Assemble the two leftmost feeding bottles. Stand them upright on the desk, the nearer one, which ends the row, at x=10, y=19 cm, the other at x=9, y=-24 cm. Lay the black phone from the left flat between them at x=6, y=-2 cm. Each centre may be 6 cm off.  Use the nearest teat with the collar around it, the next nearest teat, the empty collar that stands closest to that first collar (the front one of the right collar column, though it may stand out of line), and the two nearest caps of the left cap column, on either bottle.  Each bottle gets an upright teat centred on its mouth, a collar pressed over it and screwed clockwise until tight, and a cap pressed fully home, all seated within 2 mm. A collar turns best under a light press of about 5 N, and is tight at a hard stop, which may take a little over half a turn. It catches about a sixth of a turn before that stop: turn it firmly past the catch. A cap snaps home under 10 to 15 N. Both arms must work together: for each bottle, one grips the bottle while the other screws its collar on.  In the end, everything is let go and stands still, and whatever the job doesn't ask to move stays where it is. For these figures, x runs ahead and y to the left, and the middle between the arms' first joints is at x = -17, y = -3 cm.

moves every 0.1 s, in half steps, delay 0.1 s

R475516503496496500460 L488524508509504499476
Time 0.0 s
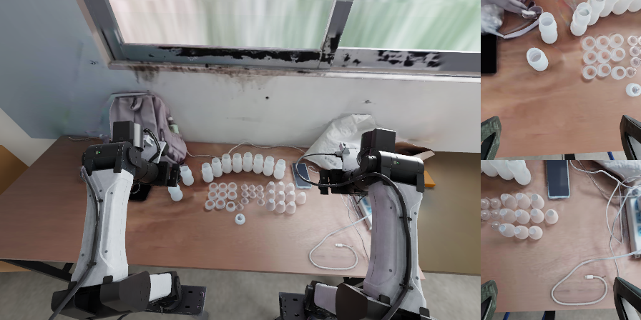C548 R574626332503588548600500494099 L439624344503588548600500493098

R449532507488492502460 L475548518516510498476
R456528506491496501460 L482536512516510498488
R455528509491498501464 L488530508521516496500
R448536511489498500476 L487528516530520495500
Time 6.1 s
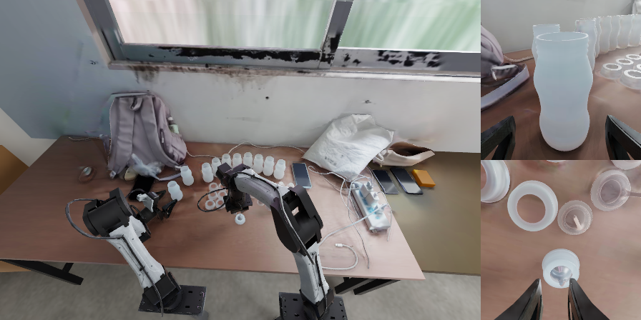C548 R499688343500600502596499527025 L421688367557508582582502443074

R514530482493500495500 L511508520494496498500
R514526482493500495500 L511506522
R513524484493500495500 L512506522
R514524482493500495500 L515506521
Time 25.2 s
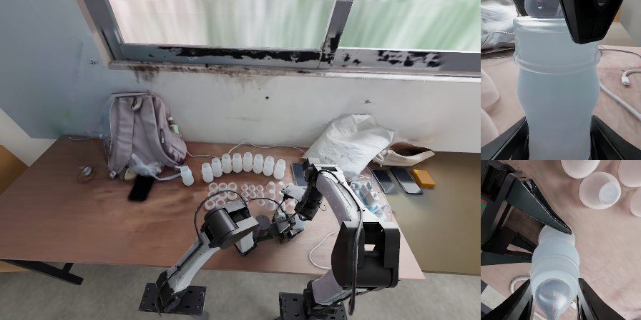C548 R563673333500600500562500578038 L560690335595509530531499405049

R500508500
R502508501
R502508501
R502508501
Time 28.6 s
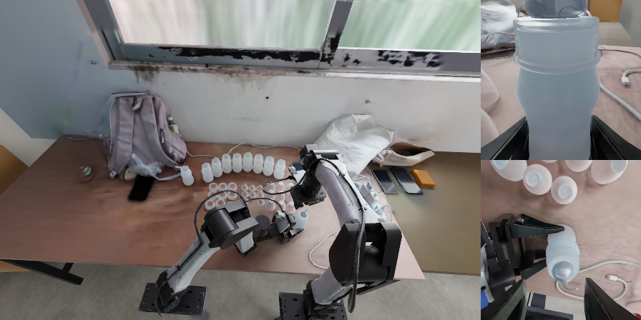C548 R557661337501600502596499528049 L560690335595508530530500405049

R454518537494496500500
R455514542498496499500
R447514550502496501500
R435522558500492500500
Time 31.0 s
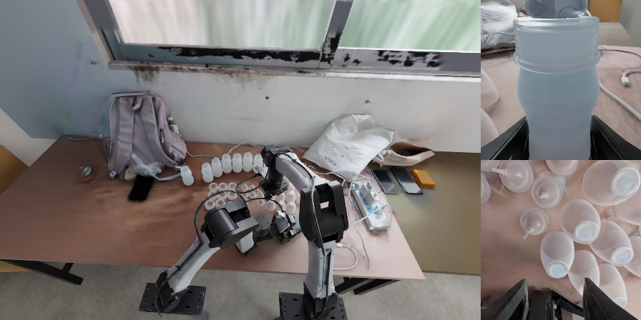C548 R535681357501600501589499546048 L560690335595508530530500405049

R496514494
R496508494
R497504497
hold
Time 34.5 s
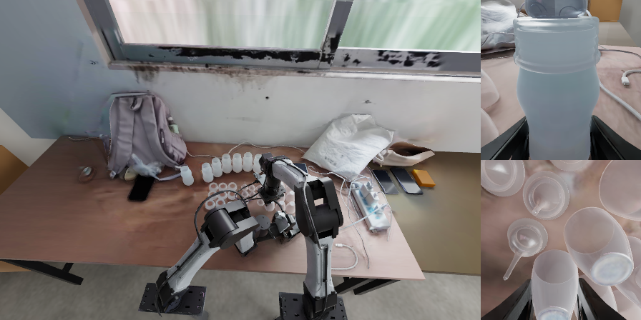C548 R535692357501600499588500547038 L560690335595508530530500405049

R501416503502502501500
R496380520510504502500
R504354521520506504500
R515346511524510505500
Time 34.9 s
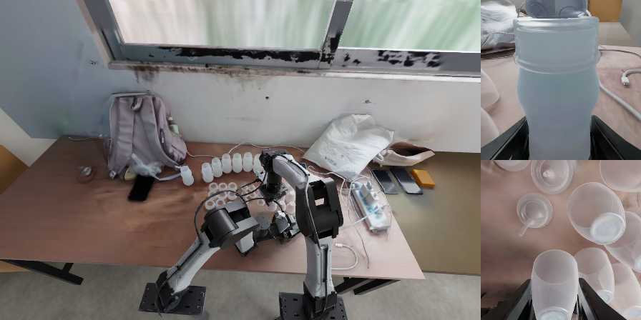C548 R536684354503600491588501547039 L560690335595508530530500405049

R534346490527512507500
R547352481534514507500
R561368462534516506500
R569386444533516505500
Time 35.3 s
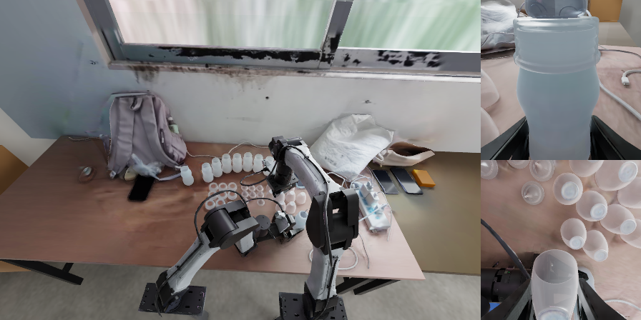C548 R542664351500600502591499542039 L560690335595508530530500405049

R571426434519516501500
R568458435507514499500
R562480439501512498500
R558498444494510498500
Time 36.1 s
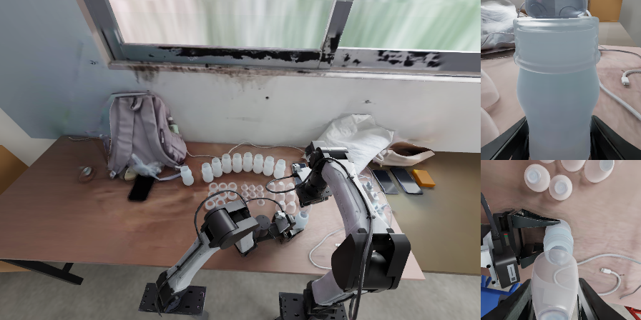C548 R561655333501600504596498527039 L560690335595508530530500405049

R504522495496500498500
R504518502498500499500
R506518502
R506518502498500499500
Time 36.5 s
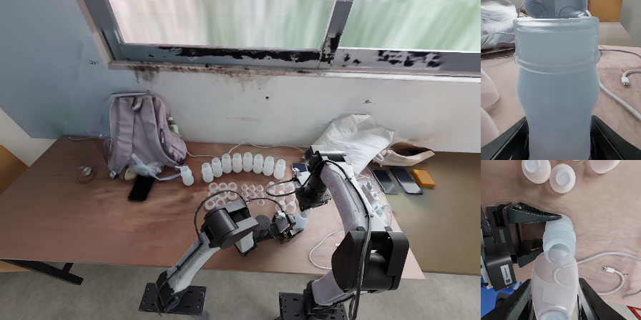C548 R561659332501600501596499528039 L560690335595508530530500405049

R503516503496500498500
R502514505
R502516505498500499500
R503518503
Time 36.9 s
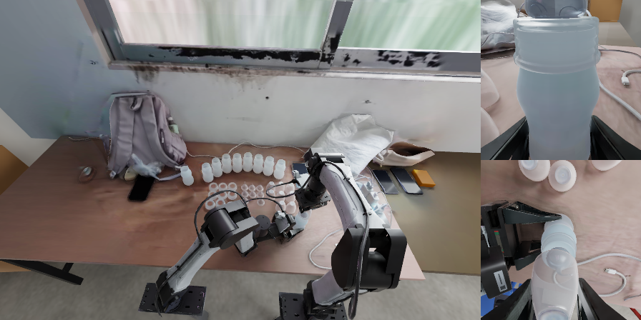C548 R561662332501600499596500528039 L560690335595508530530500405049

R503512503
R502506505
R502502505
R502502505
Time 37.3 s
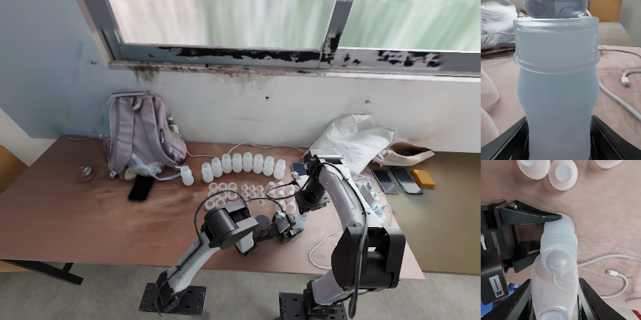C548 R561664331501600499596500528039 L560690335595508530530500405049

R502502505
R502500505
R502500505
R500500504
R501498503
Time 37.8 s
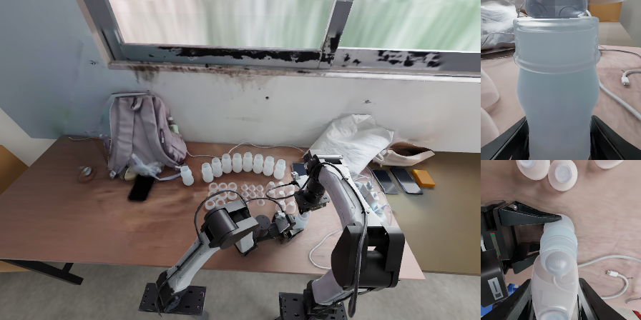C548 R561664332501600498596500528039 L560690335595508530530500405049

R501498503
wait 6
R503498503
R504500506
R502500505
R502500505
R501498503
R501498503
R500498504
hold
hold
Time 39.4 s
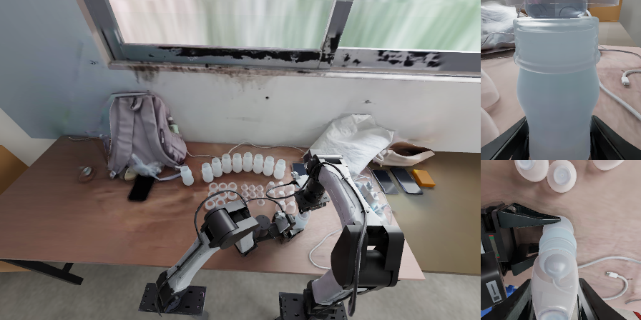C548 R561664332501600499596500528039 L560690335595508530530500405049

R501498503
R501496503
hold
hold
hold
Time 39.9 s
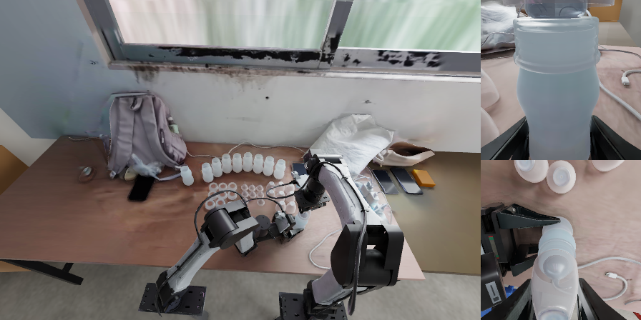C548 R561664333501600499596500528039 L560690335595508530530500405049

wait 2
R500502500
R501506498
R501508498
R499510497
R500514494
R499516491
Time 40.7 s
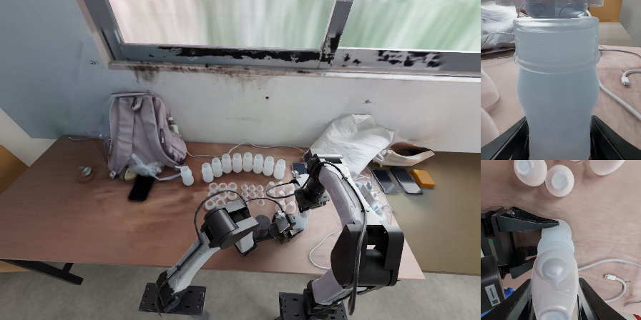C548 R562664334501600501596499528039 L560690335595508530530500405049

R500520489
R499522487493500501500
R500520485493500501500
R500518485494500500500
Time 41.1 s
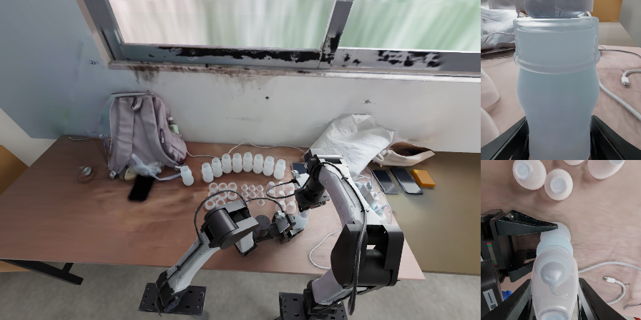C548 R562665334501600502596499528039 L560690335595508530530500405049

R500518485494500500500
R498518484494500500500
R497516486494500500500
R498512488
R498512488
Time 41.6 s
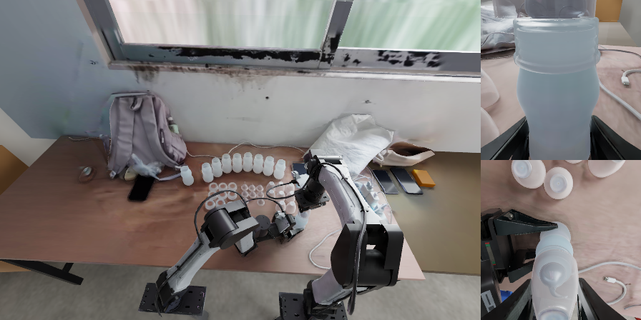C548 R562665334501600501596499528039 L560690335595509530530500405049

R498512488
R498512488
R498512488
R498512488
R498512488
R498512488493500501500
R498512488493500501500
R498512488
R498502488
R498492488494500500500
R499482491
R500474494
R499476497
R499476517509500499500
R500482515506500500500
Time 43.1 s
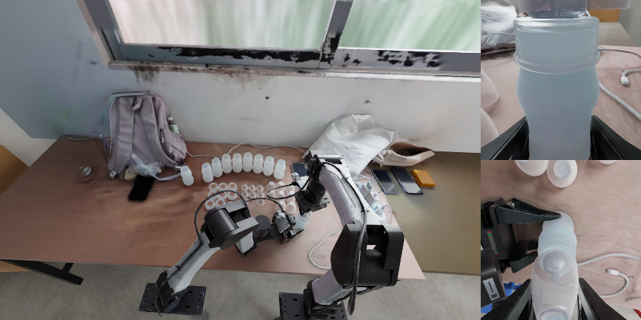C548 R562665331501600497596500528039 L560690335595508530530500405049

R499484513
R499488513
R499490513
R500492511
R500496511
R500496511
R499496508
R500494506
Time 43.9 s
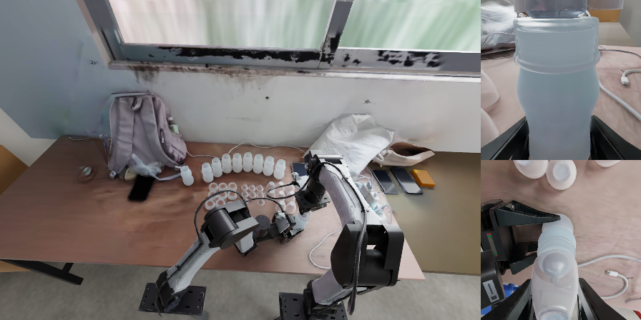C548 R562665332501600498596500528039 L560690335595508530530500405049

R500496506
R500496506
R500496506
R500496506
R500496506
R500496506
R500496504
R500496504
R500496504
R498496504
R500496506
R499496508
R499496508
R498498504
hold
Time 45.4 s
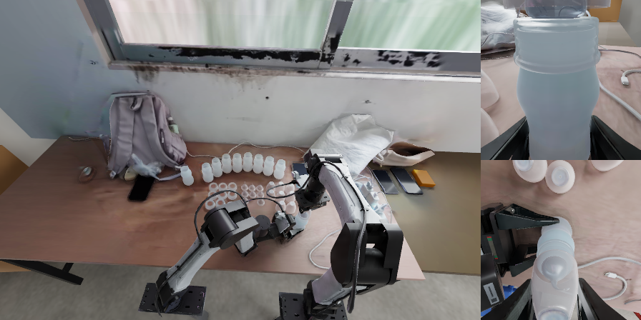C548 R562664333501600498596500528039 L560690335595508530530500405049

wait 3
R498500499
R498502499
R496502498
R497502497
R497502497
R497502497
R497502497
R497502497
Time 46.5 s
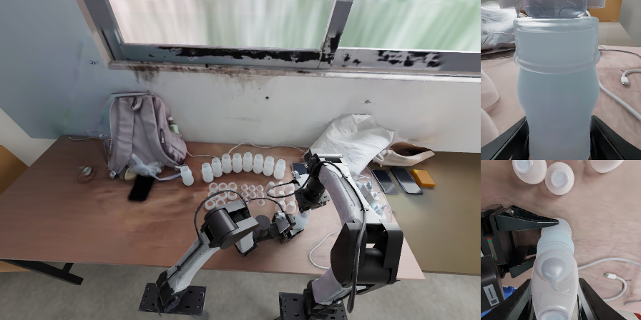C548 R562664333501600499596500528038 L560690335595508530530500405049

R497502497
R497502497
R499502497
R500502496
R500502496
R500502496
R500502496
hold
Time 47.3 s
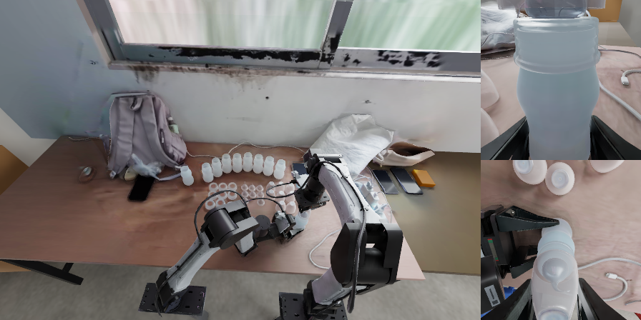C548 R562665333501600499596500527038 L560690335595508530530500405049

hold
hold
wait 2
R500502500
R500504500
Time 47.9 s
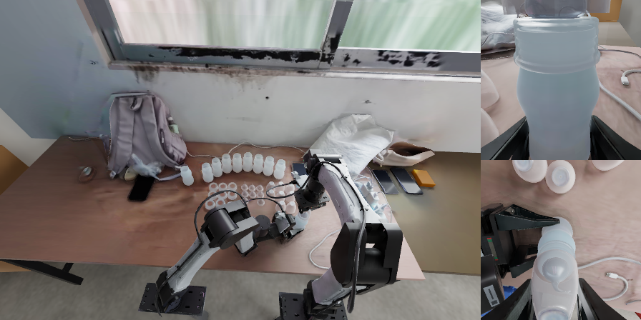C548 R562665333501600498596500527038 L560690335595508530530500405049

hold
hold
hold
hold
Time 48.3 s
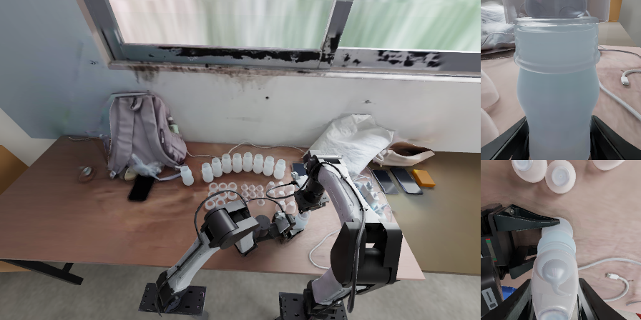C548 R562666333501600498596500527038 L560690335595508530530500405049

R500504500
R500508500
R500506500
hold
hold
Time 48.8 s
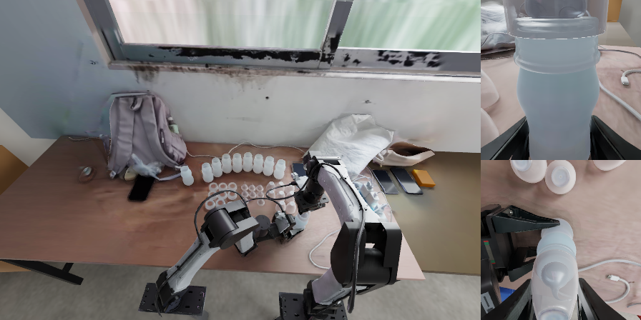C548 R562667333501600498596500527038 L560690335595508530530500405049

hold
R500506500
R500512500
R501512498
R501514498
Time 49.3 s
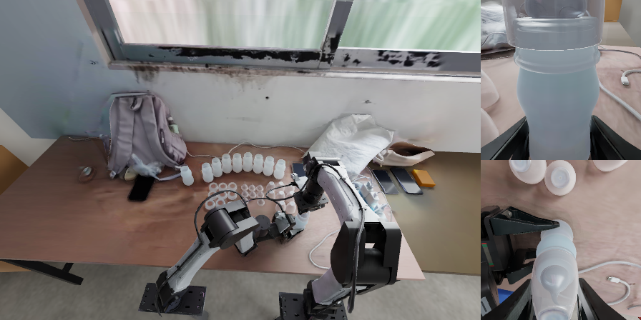C548 R562668333501600499596500527038 L560690335595508530530500405049

R501518498
R499520497
R499518497
R499518497
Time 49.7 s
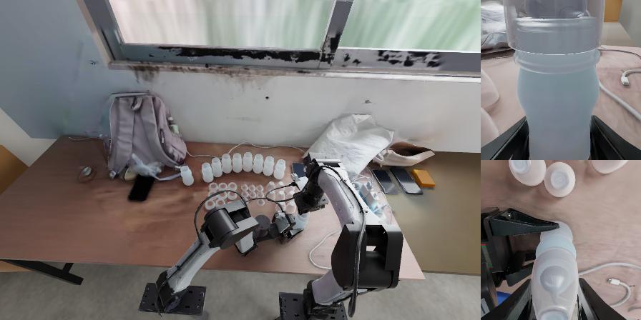C548 R562668333501600501596499527038 L560690335595508530530499405049

R499518497494500500500
R499518497494500500500
R501518498494500500500
R499518497494500500500
R501516498
R501508498
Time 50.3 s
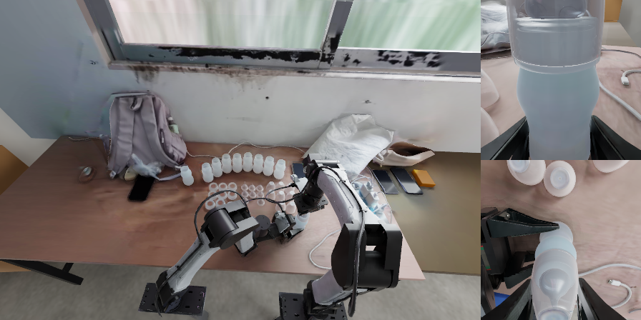C548 R562669333501600501596499527038 L560690335595509530530499405049

R501508498
R500508500
R500508500
R501508498
R501508498
R501508498
R500508500
R500508500
R501508498
R501504498
R501500498
R500500500496500500516
R500500500496500500516
R499496502498500499510
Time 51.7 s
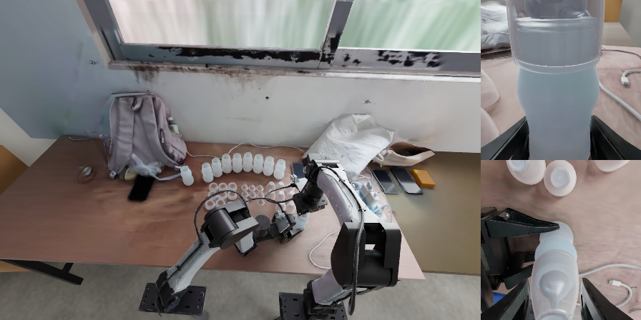C548 R562670333501600499596499527049 L560690335595508530530500405049

R501486503
R501486503
R501484503
R503456503
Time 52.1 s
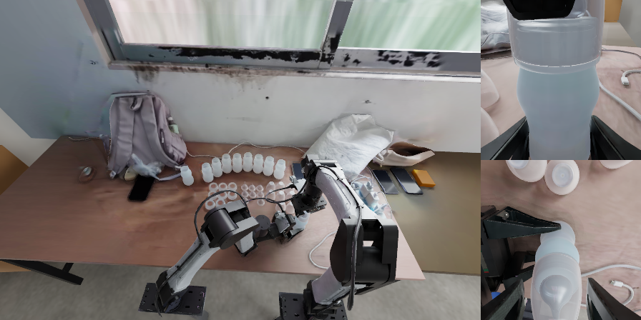C548 R561671333501600497596500528053 L560690335595508530530500405049

R501428507506502500500
R493428543515502500495
R486444570517502501495
R480462574513500501495
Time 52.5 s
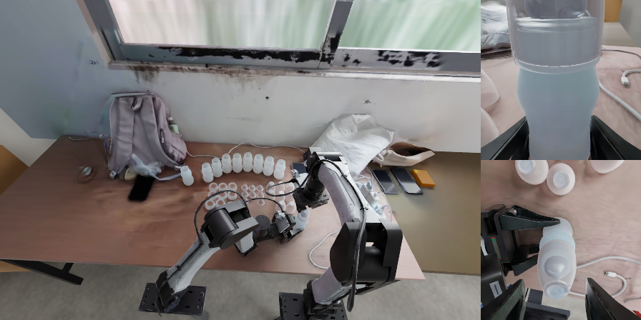C548 R561662335501600500596499528051 L560690335595508530530500405049

R468484571506498500500 L494486498
R456492570506494500500 L490472498
R449496572506492500500 L484458498499500502490
R467498549504494500500 L486460496
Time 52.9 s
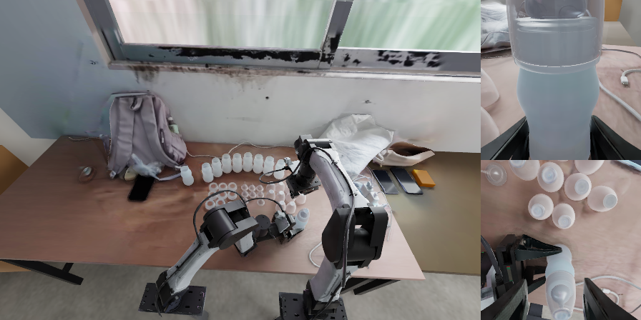C548 R555659347501600504595498531048 L560690335595510530530499405049

R457502530502490501500 L467456491503502499490
R440504519502482501500 L448450489503500499490
R419508518502476501500 L431444489504500502490
R441506512500482500500 L452442495505502498490
